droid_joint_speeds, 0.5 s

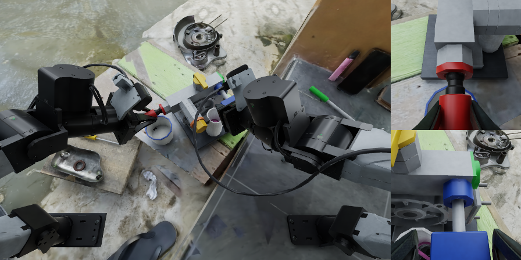R joints 49 80 48 -7 19 7, 303 -88 292, 74 34 -59, 49 -87 11, 64. L joints -32 72 42 -12 20 17, 267 115 281, 41 -66 -63, -85 -53 0, 23. Camera 54 0 692, 39 0 -92, 0 -100 0

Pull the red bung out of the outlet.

[0.00, 0.00, 0.00, 0.00, 0.00, 0.00, 0.35, 0.02, -0.05, -0.03, -0.03, 0.02, 0.02, 1.00]
